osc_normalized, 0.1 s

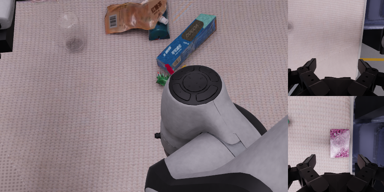R 228 -59 89, -2 -3 -100, -100 5 2, 85. L 334 255 322, 2 0 -100, -100 1 -2, 85. Camera 5 44 815, 48 -6 -87, -11 -99 0

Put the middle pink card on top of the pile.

[0.007, 0.008, 0.063, 0.000, 0.000, 0.000, -1.00, 0.000, 0.000, 0.000, 0.000, 0.000, 0.000, -1.00]
